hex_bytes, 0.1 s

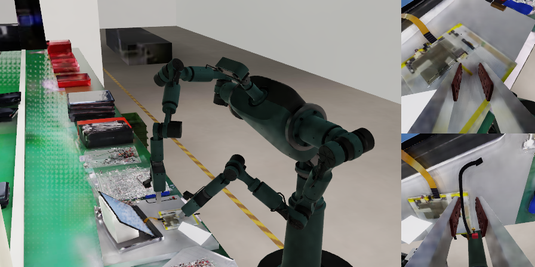R -159 794 1453, -1 100 0, -19 -1 98, 18. L -63 835 1419, -59 74 32, 48 0 88, 20. Base. Camera 875, 0 34 94, 100 0 0

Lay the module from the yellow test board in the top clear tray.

7E680B7C1800800800FFF800800800800800800C24800800800
